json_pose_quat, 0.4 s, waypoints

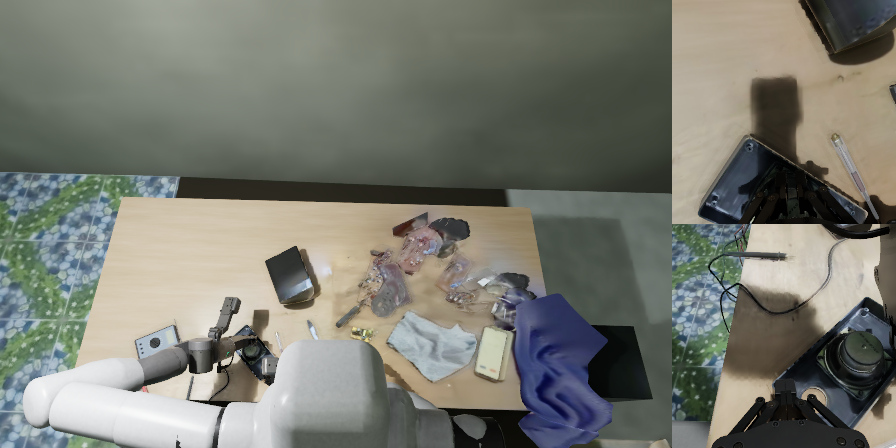R 141 221 32, -8 84 -53, 100 9 0, 0. L 250 261 41, 35 -31 -88, -9 -95 30, 8. Camera 25 1 1352, 43 1 -91, 3 -100 0
{"right": {"position": [0.141, 0.221, 0.032], "rotation": [0.357, -0.589, -0.647, -0.326], "gripper": 0.000}, "left": {"position": [0.250, 0.261, 0.041], "rotation": [0.158, 0.970, -0.014, 0.182], "gripper": 0.008}}

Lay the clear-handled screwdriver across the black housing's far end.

{"right": {"position": [0.141, 0.218, 0.028], "rotation": [0.353, -0.592, -0.649, -0.321]}, "left": {"position": [0.258, 0.236, 0.053], "rotation": [0.094, 0.987, 0.072, 0.109], "gripper": 0.034}}
